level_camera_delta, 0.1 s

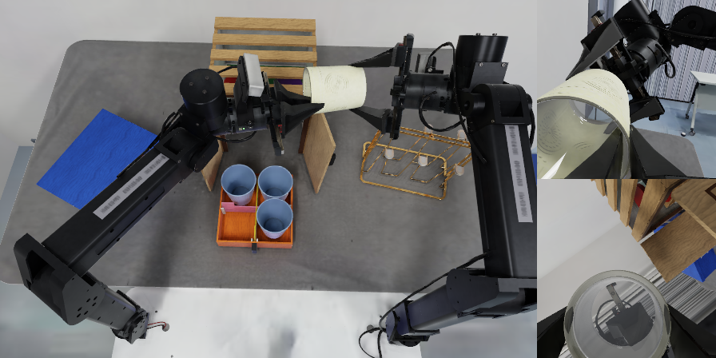R 151 473 382, -90 30 32, 5 80 -60, 68. L 82 467 339, 99 -1 16, 16 -11 -98, 5. Camera 855, 1 92 40, 100 -1 0

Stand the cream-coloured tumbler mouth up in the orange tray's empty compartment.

R501502501500501499478 L502503500499501500495
